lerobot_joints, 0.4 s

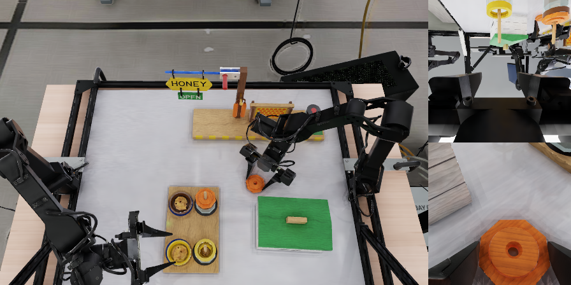R joints -23 102 45 -19 -43 -70, 10 -133 23, -56 42 -71, 61 79 0, 56. L joints -51 90 53 6 -57 -26, -215 106 208, 16 -95 -27, 99 16 1, 59. Camera -314 8 1000, 43 -1 -90, 0 -100 1
{"right_j1.pos": -22.7, "right_j2.pos": 101.6, "right_j3.pos": 44.7, "right_j4.pos": -19.1, "right_j5.pos": -42.5, "right_j6.pos": -69.7, "right_grip.pos": 70, "left_j1.pos": -51.2, "left_j2.pos": 89.5, "left_j3.pos": 52.7, "left_j4.pos": 5.8, "left_j5.pos": -57.4, "left_j6.pos": -26.3, "left_grip.pos": 75}

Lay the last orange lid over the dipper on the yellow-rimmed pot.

{"right_j1.pos": -22.6, "right_j2.pos": 99.5, "right_j3.pos": 46.0, "right_j4.pos": -22.5, "right_j5.pos": -42.5, "right_j6.pos": -69.6, "right_grip.pos": 61, "left_j1.pos": -51.2, "left_j2.pos": 89.5, "left_j3.pos": 52.7, "left_j4.pos": 5.8, "left_j5.pos": -57.4, "left_j6.pos": -26.3, "left_grip.pos": 75}
